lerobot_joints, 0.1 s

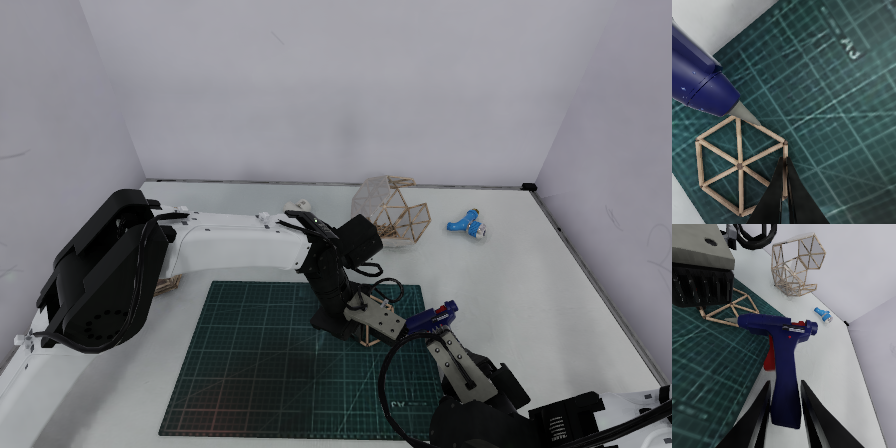R joints 79 85 25 -1 62 22, 192 -191 77, 91 5 -42, 29 -79 54, 30. L joints -53 136 108 -47 17 69, 268 -36 17, -9 -35 -93, -84 54 -12, 4. Camera -86 4 589, 76 0 -65, 2 -100 2
{"right_j1.pos": 79.1, "right_j2.pos": 84.6, "right_j3.pos": 24.8, "right_j4.pos": -1.4, "right_j5.pos": 61.8, "right_j6.pos": 22.2, "right_grip.pos": 32, "left_j1.pos": -53.1, "left_j2.pos": 136.1, "left_j3.pos": 107.8, "left_j4.pos": -47.5, "left_j5.pos": 17.0, "left_j6.pos": 68.8, "left_grip.pos": 4}

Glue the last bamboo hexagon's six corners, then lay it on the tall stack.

{"right_j1.pos": 79.1, "right_j2.pos": 84.6, "right_j3.pos": 24.7, "right_j4.pos": -1.4, "right_j5.pos": 61.8, "right_j6.pos": 22.2, "right_grip.pos": 0, "left_j1.pos": -52.7, "left_j2.pos": 139.7, "left_j3.pos": 113.8, "left_j4.pos": -52.9, "left_j5.pos": 18.3, "left_j6.pos": 69.0, "left_grip.pos": 0}
